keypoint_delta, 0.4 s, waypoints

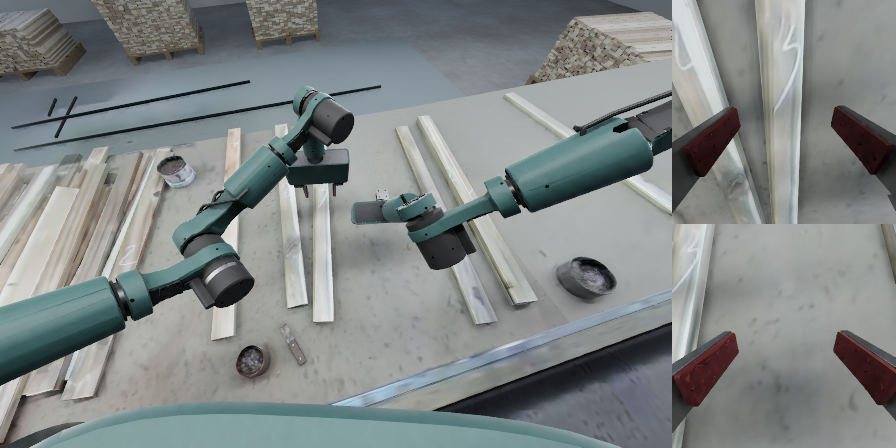R 95 492 345, -4 84 54, 100 1 7, 70. L -58 492 423, -1 99 13, 100 0 5, 70. Base. Head 3 58. Camera 571, -2 84 54, 100 3 0

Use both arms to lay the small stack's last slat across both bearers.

R364503425506494511497494507 L500500500495500500504500500 B500500500 E500500
